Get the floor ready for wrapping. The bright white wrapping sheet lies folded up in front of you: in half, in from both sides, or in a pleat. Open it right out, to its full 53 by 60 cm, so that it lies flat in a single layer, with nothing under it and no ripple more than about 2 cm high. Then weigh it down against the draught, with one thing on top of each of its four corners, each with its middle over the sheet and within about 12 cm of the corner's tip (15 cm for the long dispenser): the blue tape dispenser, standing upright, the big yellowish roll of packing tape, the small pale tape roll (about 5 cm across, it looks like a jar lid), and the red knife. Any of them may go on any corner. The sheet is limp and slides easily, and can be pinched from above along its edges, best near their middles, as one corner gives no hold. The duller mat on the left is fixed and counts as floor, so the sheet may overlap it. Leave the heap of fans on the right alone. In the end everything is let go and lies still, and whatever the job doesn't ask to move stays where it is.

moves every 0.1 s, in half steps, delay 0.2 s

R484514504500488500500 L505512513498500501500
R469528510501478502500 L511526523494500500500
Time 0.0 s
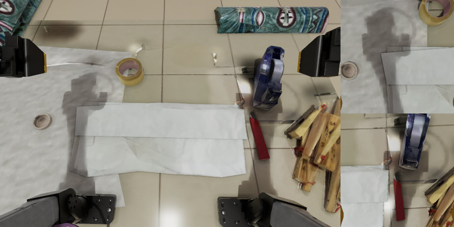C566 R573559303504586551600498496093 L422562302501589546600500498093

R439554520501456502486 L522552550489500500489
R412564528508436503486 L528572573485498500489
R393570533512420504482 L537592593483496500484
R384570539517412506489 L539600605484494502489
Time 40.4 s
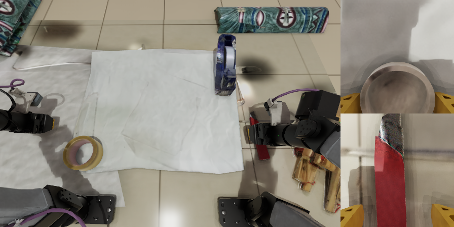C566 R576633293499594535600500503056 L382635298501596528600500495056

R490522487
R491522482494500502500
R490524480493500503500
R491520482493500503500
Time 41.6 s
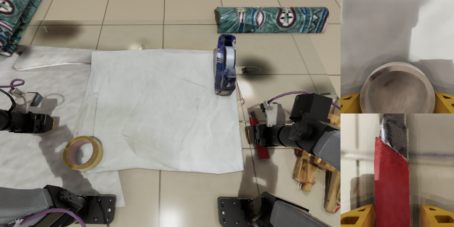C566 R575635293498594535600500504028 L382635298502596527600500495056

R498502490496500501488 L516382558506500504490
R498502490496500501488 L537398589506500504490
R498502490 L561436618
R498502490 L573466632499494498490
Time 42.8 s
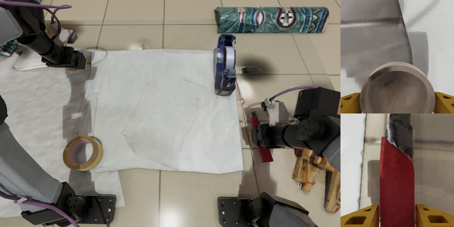C566 R566624288495594533600502508028 L410619356503595530599500490056

R432520447497524499490 L537530572494490500490
R463540465501528497490 L522550541491490499490
R493544492507528495490 L508560510490492502490
R501534519516522496490 L500558504494492502490
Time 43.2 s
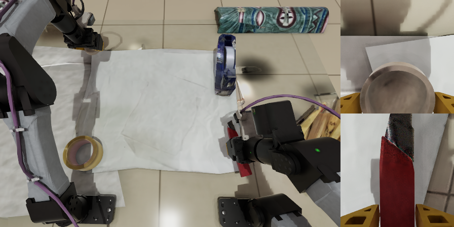C566 R549627276495596527599502511028 L419623374503595531600499491056

R501508540522516500490 L498532505499494503490
R500490549524512501490 L498516512
R500482545522508500490 L498500518508498503490
R500480539519506499490 L498498518506498504490
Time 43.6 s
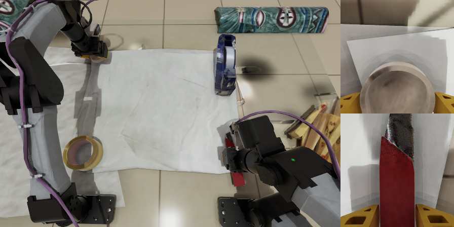C566 R549633273498597526600501504028 L419630372503597525600499494056

R502482533516504498490 L498500516506498504490
R502482533516504498490 L499500513505498502490
R501482530514504499490 L499500513
R501484523511502500490 L500500511
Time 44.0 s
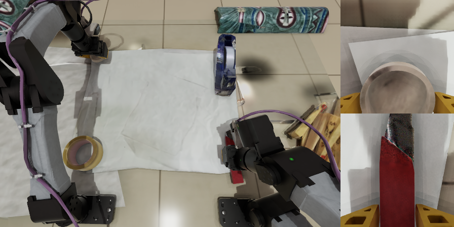C566 R549633275499596528600500502028 L419630372502597526600499494056

R498486518509502501490 L498502507
R498488512 L500500504
R495488510 L500496504
R497490508 L500494504
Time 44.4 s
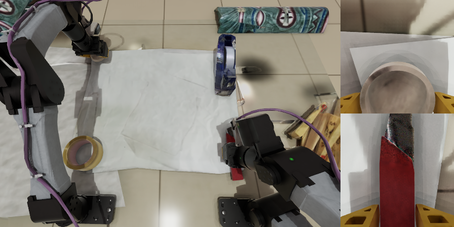C566 R550633277500595531600500501028 L419631373502596527600500495056

R497490508 L500492504
R498492505 L500496500
R497494503
hold
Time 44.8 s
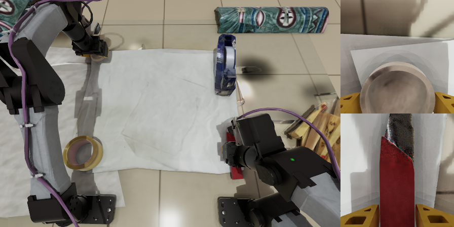C566 R550632278500594533600500501028 L419630374501596528600500495056

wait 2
R499508498 L501506497
R499514498 L501512497
R499520498 L501518497
R500524496 L500524496
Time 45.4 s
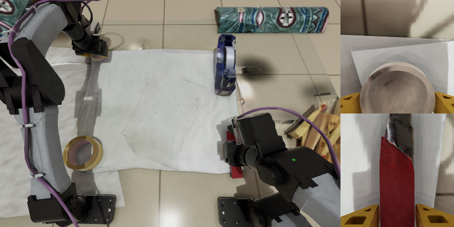C566 R549631278500594534600500500028 L419630374501596528600500495056

R502528493 L500520496
R503532486493498498490 L500516496
R504532483490498497522 L502514495498500501521
R505530481490498497522 L502514493498500501521
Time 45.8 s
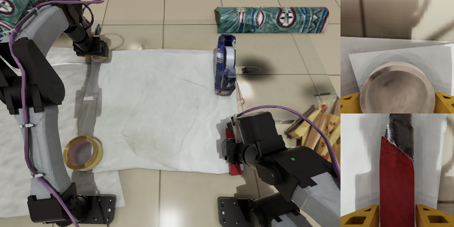C566 R549631280499593537600501500028 L419632375501596529600500495056

R505528481490498497516 L502512493496500501515
R505526479490498497500 L502508493
R506526478490498497500 L500504494
R505524479492498497500 L500504494
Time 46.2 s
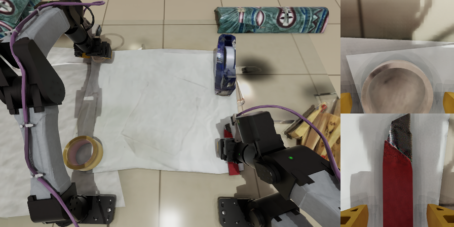C566 R549632280499593537600501500048 L419633374501596529600501495075

R503516486 L500504494
R502508493 L500504494
R500486496 L501484491
R500466496 L500462489
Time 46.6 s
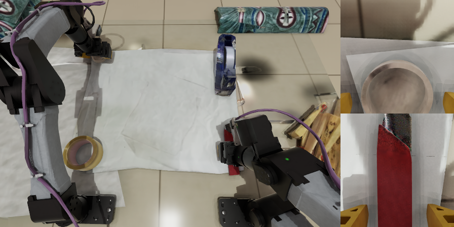C566 R549634278500594533600500501048 L419633374501596529600501495075

R504434494 L491420476502500499500
R507404495 L479376469508500499500
R526396505507500502518 L458358454520500501513
R545408504510500503518 L441348444531502503513
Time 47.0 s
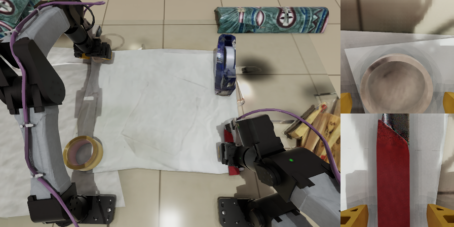C566 R549628278499594534600500501048 L419632372501597525600500495075

R562430499510498503528 L432368452536502503512
R559438503512492504519 L434392481537502502505
R542446509513486506518 L460426507530504501500
R527448513515482505509 L486452514523508499500
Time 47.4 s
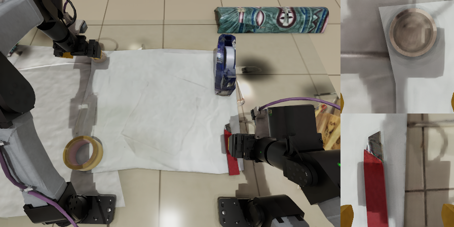C566 R560617280502591541600500494084 L410616360498595532600503498093

R504460511511482506505 L500460515518510497500
R492468507509484505500 L499456513516508498500
R487474505507488506500 L499450513516508498500
R489474504506492504500 L499450513516508498500
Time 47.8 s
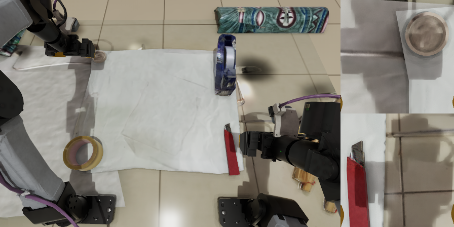C566 R565614281500590544600501497093 L409616361498594535600503498093

R491474506506494504500 L496452512514506499500
R493474505506496504500 L495462509513502499500
R493478505506498504500 L493478505506500500500
R496488501 L495494504
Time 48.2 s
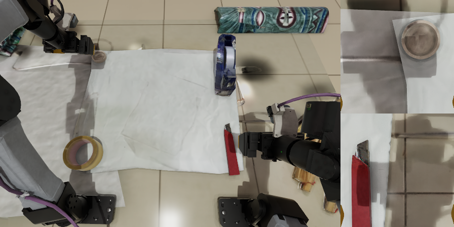C566 R564613282498589545600502501093 L409611362500592540600503495093

R497494499 L498504501
L500504500
L500504500
L500504500
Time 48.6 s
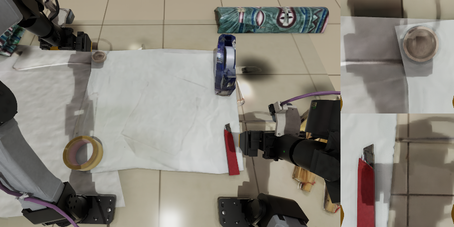C566 R563611282496589546600504501093 L409609362500591542600503495093

L500504500
L500506500
L499508498
L499510498
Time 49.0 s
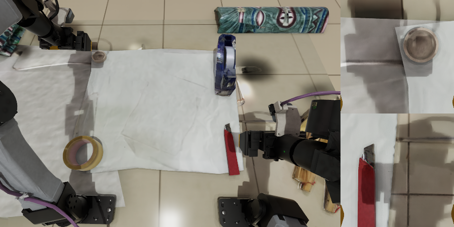C566 R563611282496589546600504501093 L409609363500590543600503495093

L500510496
L500510496
L500512496
L500512496
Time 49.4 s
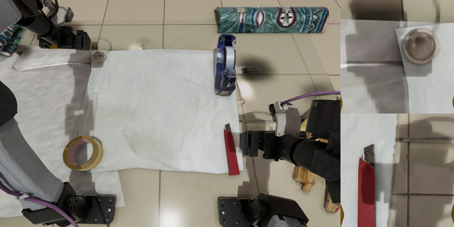C566 R563611282496589546600504501093 L409608363500590543600503495093

L499512498
L499510498
L499510498
L500510500
L500510500
L500508500
hold
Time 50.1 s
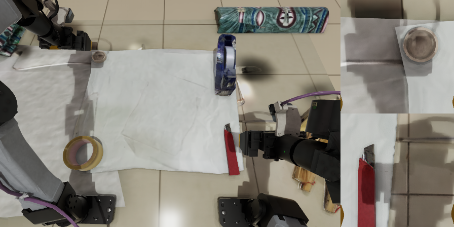C566 R563611282496589546600504501093 L409609362500591542600503495093

hold
hold
hold
hold
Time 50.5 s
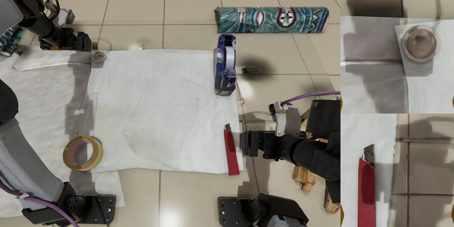C566 R563611282496589546600504501093 L409610362500591541600502495093

hold
hold
hold
hold
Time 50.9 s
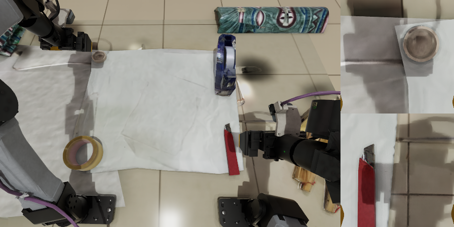C566 R563611282496589546600504501093 L409610362500591541600502495093

hold
hold
hold
hold
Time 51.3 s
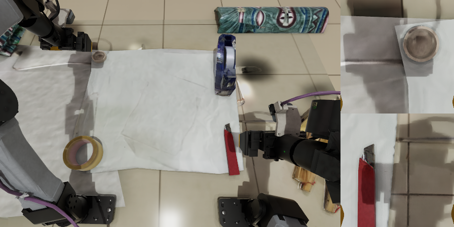C566 R563611282496589546600504501093 L409610362500591541600502495093

done
